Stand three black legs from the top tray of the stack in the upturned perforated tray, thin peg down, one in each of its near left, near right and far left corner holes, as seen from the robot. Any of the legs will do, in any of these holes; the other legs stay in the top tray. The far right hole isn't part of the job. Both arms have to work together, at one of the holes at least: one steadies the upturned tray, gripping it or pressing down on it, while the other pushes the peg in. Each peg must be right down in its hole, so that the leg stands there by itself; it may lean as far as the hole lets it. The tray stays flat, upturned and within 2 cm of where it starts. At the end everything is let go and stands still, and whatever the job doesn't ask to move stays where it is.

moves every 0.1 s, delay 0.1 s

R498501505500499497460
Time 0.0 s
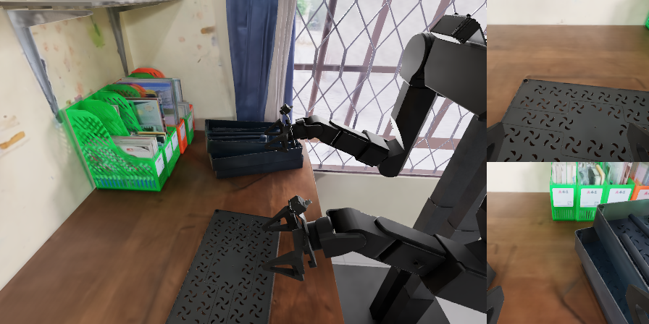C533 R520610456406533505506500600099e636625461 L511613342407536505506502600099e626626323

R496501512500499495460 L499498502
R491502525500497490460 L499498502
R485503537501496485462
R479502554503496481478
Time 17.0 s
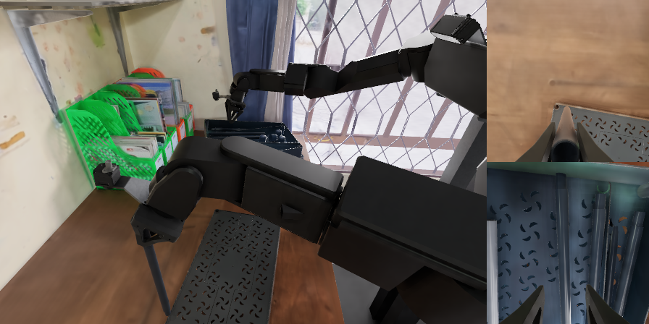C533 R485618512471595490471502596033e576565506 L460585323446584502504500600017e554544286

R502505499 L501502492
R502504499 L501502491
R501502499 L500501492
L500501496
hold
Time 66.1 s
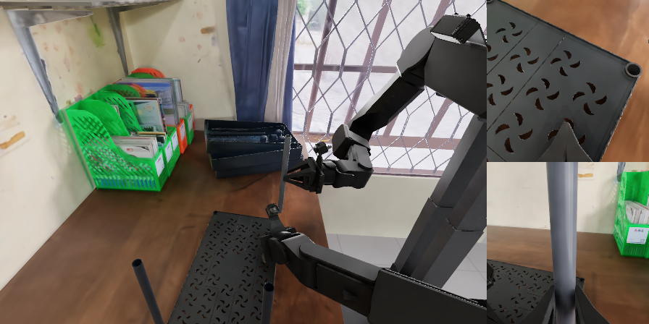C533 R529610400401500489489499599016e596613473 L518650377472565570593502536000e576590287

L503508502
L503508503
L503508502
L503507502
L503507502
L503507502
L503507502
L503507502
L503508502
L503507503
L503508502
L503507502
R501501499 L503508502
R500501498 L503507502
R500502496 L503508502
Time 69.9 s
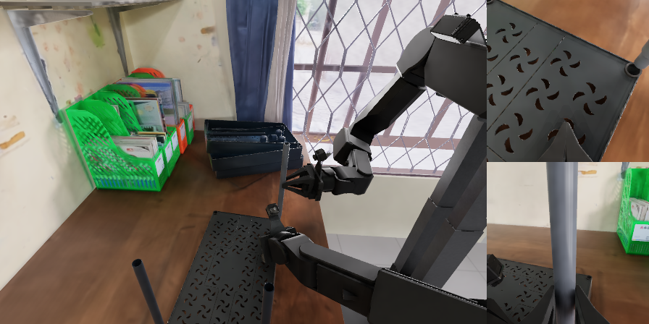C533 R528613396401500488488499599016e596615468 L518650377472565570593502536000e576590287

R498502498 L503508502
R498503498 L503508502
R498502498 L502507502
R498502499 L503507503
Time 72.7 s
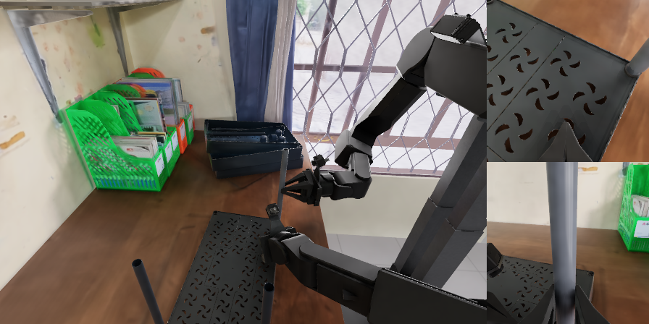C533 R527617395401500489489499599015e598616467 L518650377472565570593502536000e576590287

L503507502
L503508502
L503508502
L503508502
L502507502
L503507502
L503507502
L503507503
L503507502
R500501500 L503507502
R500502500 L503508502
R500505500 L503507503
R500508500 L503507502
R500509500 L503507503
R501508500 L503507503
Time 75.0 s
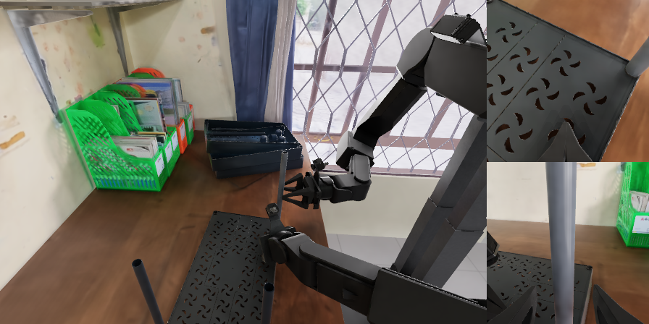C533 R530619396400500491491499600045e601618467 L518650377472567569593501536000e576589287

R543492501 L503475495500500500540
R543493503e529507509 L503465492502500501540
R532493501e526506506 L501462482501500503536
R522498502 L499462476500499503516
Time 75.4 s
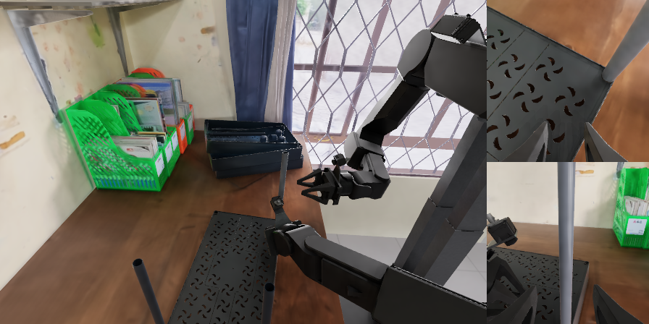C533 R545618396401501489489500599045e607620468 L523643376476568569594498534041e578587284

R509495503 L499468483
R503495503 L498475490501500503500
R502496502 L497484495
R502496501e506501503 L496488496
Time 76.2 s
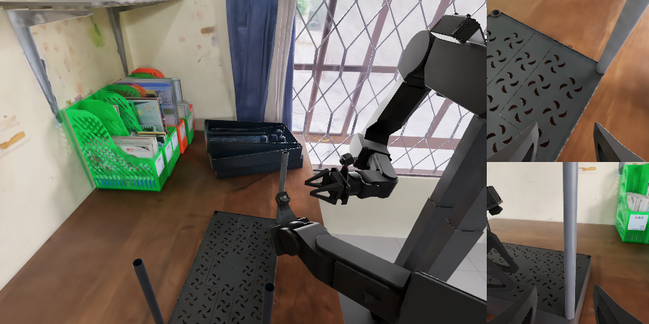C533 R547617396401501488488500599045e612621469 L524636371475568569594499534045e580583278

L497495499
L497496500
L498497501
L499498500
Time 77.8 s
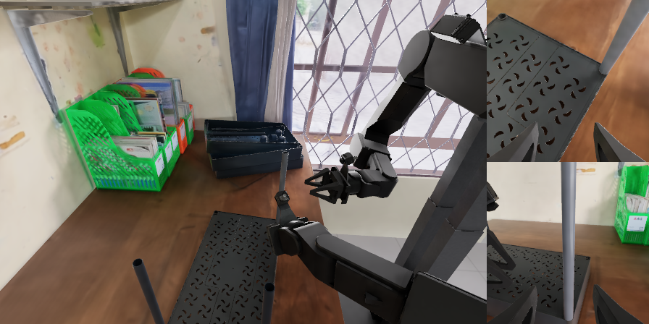C533 R547617397401500488488499599045e612621469 L523635370474567569594500535045e580582278

done
